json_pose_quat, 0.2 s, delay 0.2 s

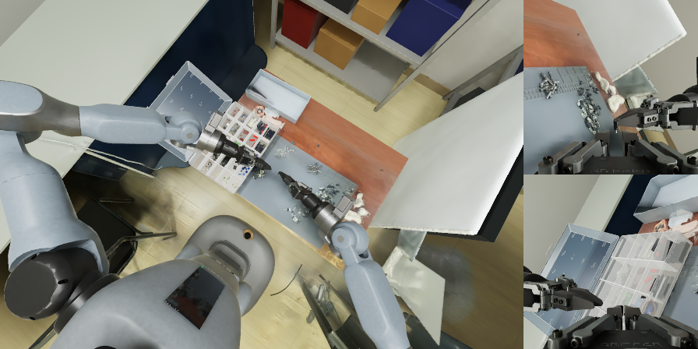R 442 11 153, 21 91 -37, 46 -42 -78, 4. L 433 60 163, 22 -91 -36, -45 -42 79, 13. Camera 297 -17 896, 14 11 -98, 58 -82 -1
{"right": {"position": [0.442, 0.011, 0.153], "rotation": [0.518, -0.815, -0.140, -0.219], "gripper": 0.004}, "left": {"position": [0.433, 0.060, 0.163], "rotation": [0.521, 0.813, -0.138, 0.221], "gripper": 0.013}}

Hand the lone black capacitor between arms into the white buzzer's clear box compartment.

{"right": {"position": [0.442, 0.012, 0.153], "rotation": [0.519, -0.814, -0.140, -0.220], "gripper": 0.000}, "left": {"position": [0.432, 0.045, 0.155], "rotation": [0.520, 0.813, -0.138, 0.221], "gripper": 0.012}}
